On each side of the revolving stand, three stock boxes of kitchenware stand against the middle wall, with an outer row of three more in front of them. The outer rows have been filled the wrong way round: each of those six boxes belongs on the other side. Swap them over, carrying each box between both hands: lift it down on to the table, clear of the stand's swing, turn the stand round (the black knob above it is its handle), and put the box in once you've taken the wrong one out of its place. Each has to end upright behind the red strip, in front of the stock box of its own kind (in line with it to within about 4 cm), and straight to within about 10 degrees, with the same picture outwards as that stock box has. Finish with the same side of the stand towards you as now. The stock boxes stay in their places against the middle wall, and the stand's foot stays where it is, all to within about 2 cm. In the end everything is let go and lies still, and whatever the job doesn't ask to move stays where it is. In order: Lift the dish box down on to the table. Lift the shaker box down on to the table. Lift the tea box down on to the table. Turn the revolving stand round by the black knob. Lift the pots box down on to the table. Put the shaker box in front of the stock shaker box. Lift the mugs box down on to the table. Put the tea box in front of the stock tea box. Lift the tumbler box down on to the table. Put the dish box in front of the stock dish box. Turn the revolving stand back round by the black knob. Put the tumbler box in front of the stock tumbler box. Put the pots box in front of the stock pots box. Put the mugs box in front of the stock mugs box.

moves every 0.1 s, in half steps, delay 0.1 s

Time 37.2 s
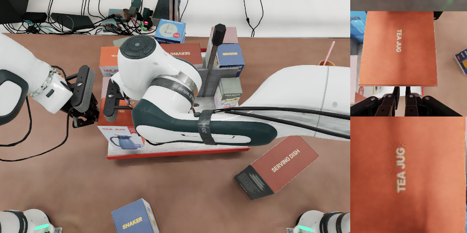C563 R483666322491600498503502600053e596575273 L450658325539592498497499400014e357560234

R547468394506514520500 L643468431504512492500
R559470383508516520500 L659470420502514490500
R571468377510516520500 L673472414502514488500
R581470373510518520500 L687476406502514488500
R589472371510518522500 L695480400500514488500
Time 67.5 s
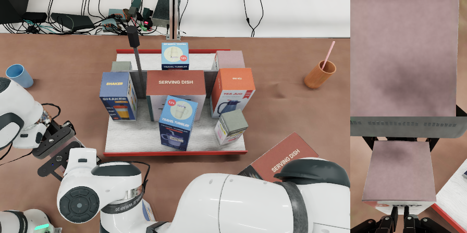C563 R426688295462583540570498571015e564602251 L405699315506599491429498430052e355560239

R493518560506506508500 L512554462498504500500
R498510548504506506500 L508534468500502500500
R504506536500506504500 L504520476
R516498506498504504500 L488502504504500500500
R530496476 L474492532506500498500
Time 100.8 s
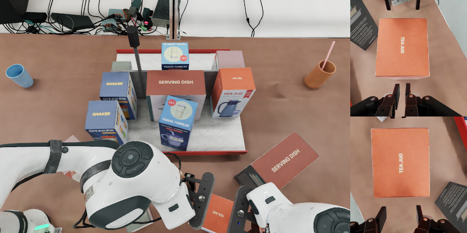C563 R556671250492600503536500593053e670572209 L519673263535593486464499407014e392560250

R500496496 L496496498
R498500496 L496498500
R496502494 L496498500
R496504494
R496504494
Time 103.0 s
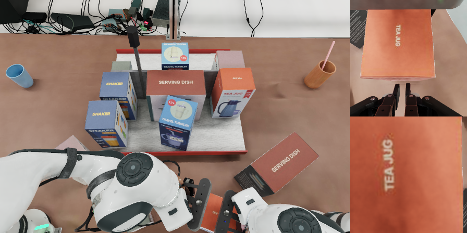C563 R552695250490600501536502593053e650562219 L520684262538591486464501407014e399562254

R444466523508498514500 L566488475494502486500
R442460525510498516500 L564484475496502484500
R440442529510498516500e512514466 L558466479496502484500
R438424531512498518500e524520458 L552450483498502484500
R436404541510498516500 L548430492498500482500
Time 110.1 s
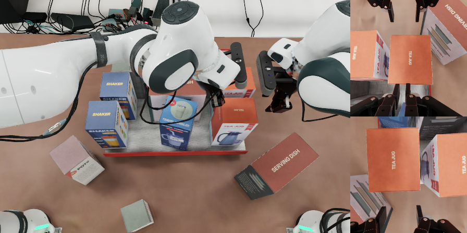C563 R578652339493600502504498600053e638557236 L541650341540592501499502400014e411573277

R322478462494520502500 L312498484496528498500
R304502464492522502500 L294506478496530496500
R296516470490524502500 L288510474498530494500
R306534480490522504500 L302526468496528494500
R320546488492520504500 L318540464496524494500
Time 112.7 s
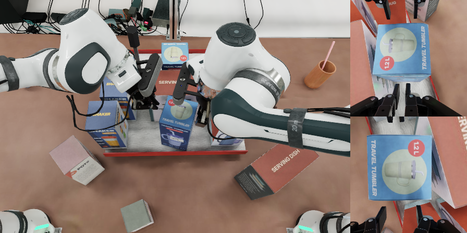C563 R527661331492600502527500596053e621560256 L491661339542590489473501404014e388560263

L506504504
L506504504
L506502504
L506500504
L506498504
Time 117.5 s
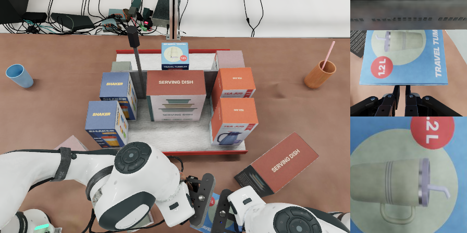C563 R552690248494600501535501594053e652562219 L524681260541589481462498407014e398562254

R448516521506506522500 L560516483504496490500
R444508521504506522500 L552510487502498492500
R454500516502506518500 L534504492502500494500
R468496516502504514500 L520500498502500498500
R500492508502504510500 L492492510504500498500
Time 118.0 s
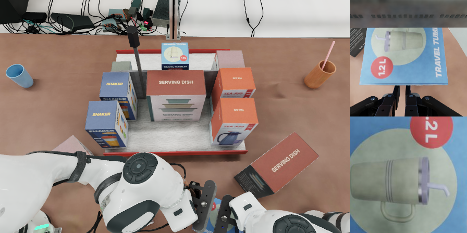C563 R553696247494600502534500594053e650561220 L525687259541589482463498407014e403564258

R530494498502504506500e558524461 L462492522504500502500
R530494498502504506500e558524461 L462492520
R528492506504504506500 L464492516
R524490516506504508500 L466492506
R522492522506504508500 L466490500506504502500
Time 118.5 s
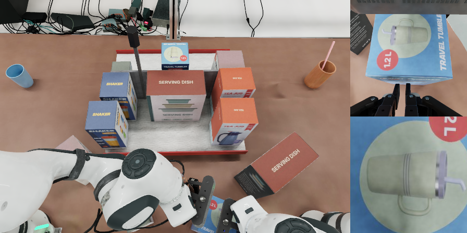C563 R554696245494600500535502594053e651562220 L524687262541589482465497406014e403564258

R522496522504504506500 L468490498506504502500
R522496522504504506500 L468490500506504502500
R516494520504502506500 L470490502
R508490518506500506500 L478490504
R498488512506500506500 L488492504
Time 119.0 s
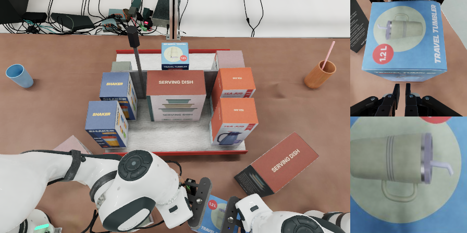C563 R557697246493600501536502593053e654563217 L520687262540590483463499407014e401563257

R494490508 L496494502
R494494502
R496498500 L506502498
R496502498 L508504498
R498504498 L508504498
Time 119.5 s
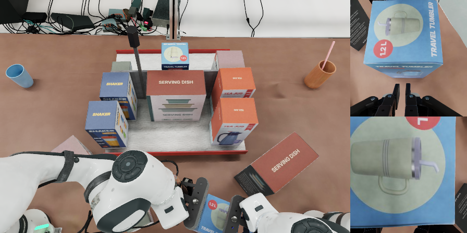C563 R557695248491599504536500593053e658565215 L519686262540590484463500407014e399562255

R498504498 L508504498
R498504498 L508504498
R498504498 L508504498
R498504498 L508504498
R498504498 L508504498
R498504498 L508504498
R498504498 L508504500
R498504498 L508502500
R498504498 L508500500
R496502498 L506498502
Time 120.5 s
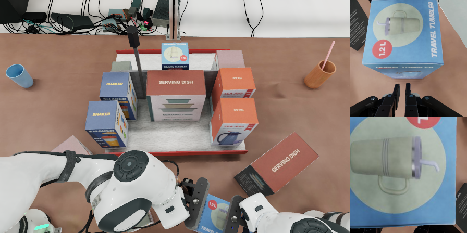C563 R557695247491600503536500593053e657565215 L520686262540590483463499407014e399562256

R496500498 L502498502
R494498500
R494496500
R494498500
hold
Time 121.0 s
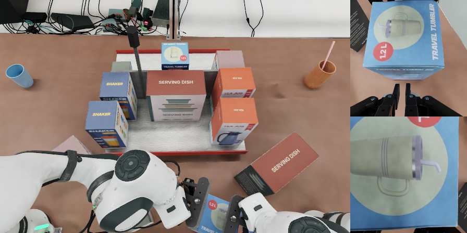C563 R557695247491600502536501593053e656564216 L520686262540590483463499407014e400562256

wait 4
R500486502 L498486502
R500474502 L498472502
R502446502 L498442502
R504422504 L496416500
R508388508 L490382500
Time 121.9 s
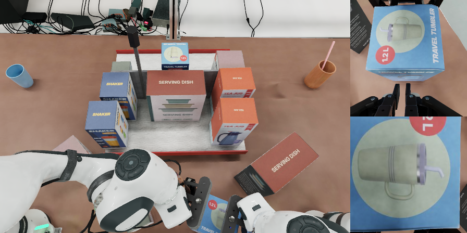C563 R555692246492600500537503593053e658565215 L522683262541590483462500407014e397562254

R512364512506498502500 L486360502
R516342512508500502500 L482342502
R518330512510500504500 L480332502498494502500
R532324524510496504500e591576439 L490332504498488502500
R544324534510492504500e579572447 L500334506498482504500
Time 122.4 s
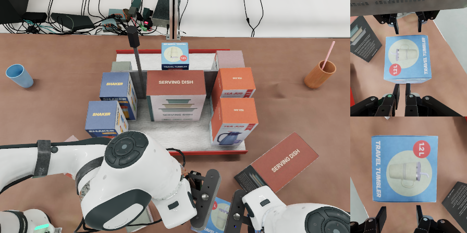C563 R554667247492600499535504594053e669571211 L522656262541589483460501408014e388559246

R577330561508480504500 L524348514498470504514
R601336583508470504500 L544362526500462506514
R627350607506460506500 L568388537500452508529
R643364617504452506500 L586406541500446510516
R651388621504446506500 L604438543498442508522
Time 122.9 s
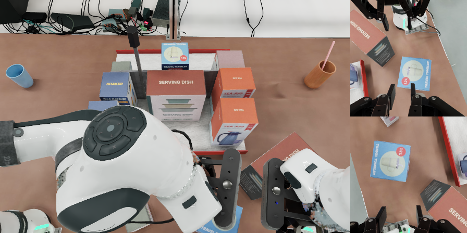C563 R569638264491600500517502599053e679579208 L530630265544589493481502402041e386559244

R655408620504444506500 L616464545494440508509
R653448619504442506500 L624500547492438506507
R651480617502442506500 L626526549492438506500
R649526613502442506500 L630556547492438504500
R647556611500440506500 L630576541492438504500
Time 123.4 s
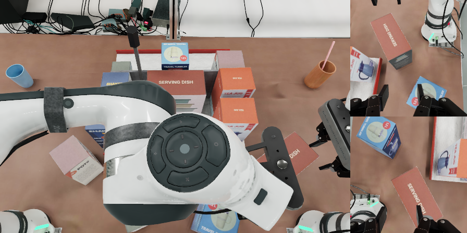C563 R597628292488599496481501598053e688583212 L549628273542590509518501402050e402564256

R639586603500442506500 L624598541494440504500
R629606595500442506500 L620612541496442504500
R601622577500450506500e534526516 L604622537498448504500
R575630563502456506500e524518516 L590626535500456502500
R538630534502470504500 L562622527502468502500
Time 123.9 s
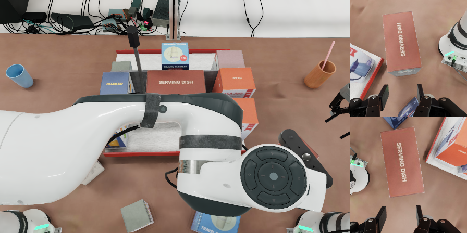C563 R623646314486599490452502588053e693585217 L568650278535592516547498412050e423577266

R514630514502480500500 L540618524504478500500
R498622498504486498500 L526602518506484498500
R492614490504490498500 L516592516506488498500
R490594488504492498500 L510572512508490498500
R490576488502494498500 L506560508508492498500
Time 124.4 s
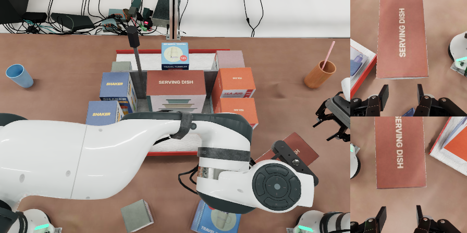C563 R626667317486598490446501584053e694586220 L573671280532593518553498415050e432587268

R490550490502494498500 L502538506508494496500
R490532490504494498500 L500520506508494496500
R490518492504494498500 L500508506508494498500
R490512492504492498500 L498500508508494498500
R490510490504494500500 L498500508508494498500
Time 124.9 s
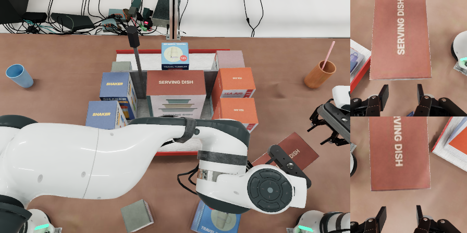C563 R626673317486598489447502585053e693585220 L573676279533593518553498415050e434589268

R488510490504494500500 L498500508508494498500
R488510490504494500500 L498500508506494498500
R490508490504494500500 L498500504506494498500
R492504492
R496500496
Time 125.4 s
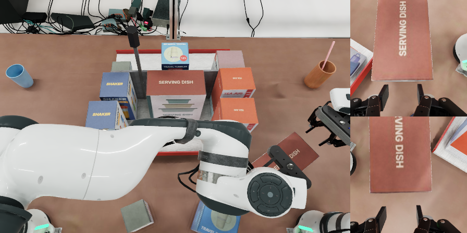C563 R625675316487599490445501583053e693584220 L574676280533592521555500416050e434589268

R498496498
R498494500 L496498502
R498494500 L496496502
R498494498 L496496502
R498496498 L496496500
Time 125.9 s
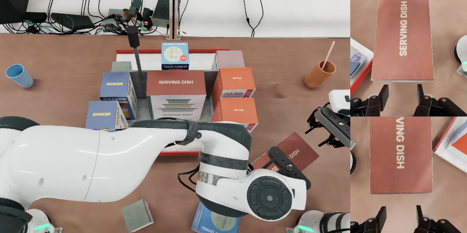C563 R625674316488599491444501583053e693584219 L574676280533592522556500417050e434589268

R498496498 L496496500
R496496498 L496498500
R498496498
R498498496
hold
R500502496
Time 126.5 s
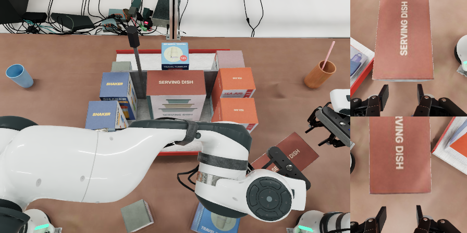C563 R625674316486599492444499583053e694585219 L573676280533592522555500417050e434588267

R502502496
hold
hold
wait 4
R500520502 L500520496
R500542500 L496542494
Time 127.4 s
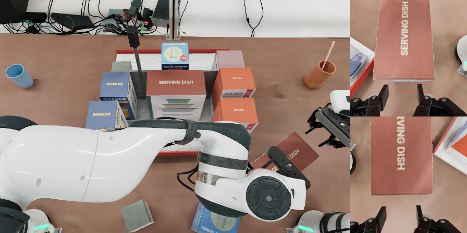C563 R625674315487599491444500583053e694586219 L573676280533592522556500417050e434588268

R498570500 L496570494
R494590502 L498590496
R488586500 L510588502
R486576498 L520578504
R484554496498502494500 L532550508
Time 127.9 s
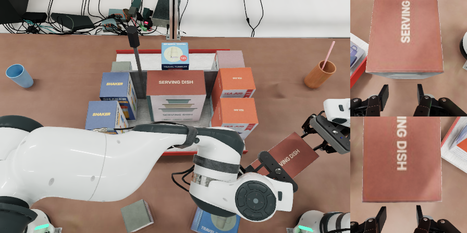C563 R624686314483598491443498582053e695586220 L571688280533592522556500417050e435590268

R484536496496502492500 L538526512
R488524500498502492500 L538508512
R492516506498502494500e484472534 L536500508
R494514506498502494500e486474532 L530502506
R494514506498502494500 L526506502
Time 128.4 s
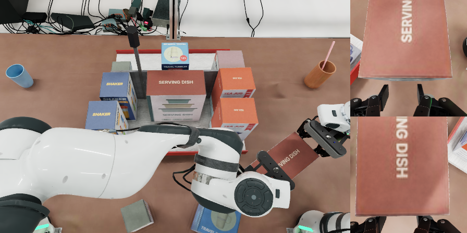C563 R622688312484598491444498583053e694585221 L572690282534592521556499417050e437593269

R494514506498502494500 L524510502
R494514506498502494500 L524510502
R494514506 L522508504
R496512504 L520502504
R500510504 L516494506
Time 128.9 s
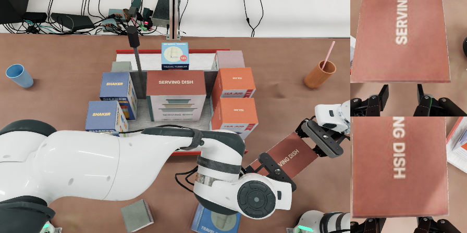C563 R621689313486599491444499583053e693583223 L574693281533592522556500417050e438595269

R502504502 L512488508
L510486510
R502496502 L508486510
R500494500 L506486508
R498494498 L504488506
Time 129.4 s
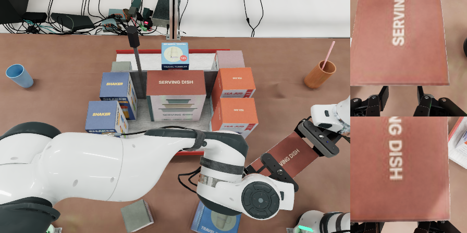C563 R622691313488599490444501583053e692580226 L575693281532592522556501417050e439596268

R498494498 L502490504
R496494496 L502492502
R496494496 L500494502
R496496494 L500494500
R496496494 L500496500
R496496494 L500496500
R496496494
R496496494
R496496494
R496496494
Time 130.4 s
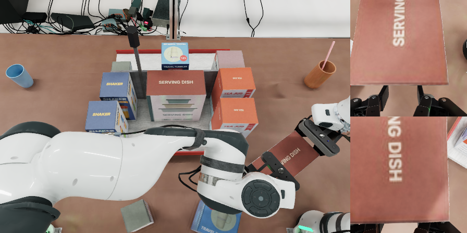C563 R622691314488599490445501583053e692581226 L576692282533592522555500417050e439596269

R496496494
R496496494 L496498498
R494496496 L496498498
R494496498 L496498498
R492496498 L496498500
R494498498 L496498500
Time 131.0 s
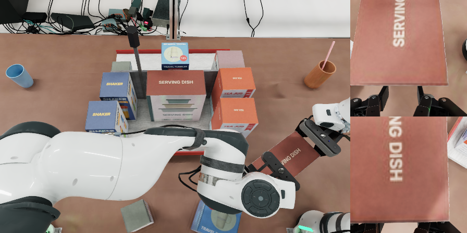C563 R622690313487599490445501583053e692581225 L576692282533592522555500417050e439596269

R494498498 L496498500
R494498498 L496498500
R478502484498498506500 L508492512500500496500
R460504470496498508500 L518484524502500492500
R446506457494496512500 L530476536504500488500
R429508443492496516500 L538468548506500486500
R425502443492496516500 L540462550506500486500
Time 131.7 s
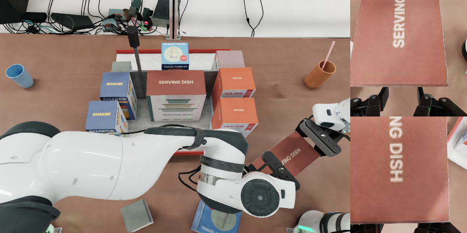C563 R622690313487599490445501583053e692582225 L576692282534591522555500417050e439596269

R421498441492496518500 L541456552506500484500
R421480445494496520500e542548492 L541436552506500484500
R421464449494496522500e548556486 L541418552506500484500
R420446451494496520500 L539402554506500484500
R418434451492496520500 L537394554504500486500
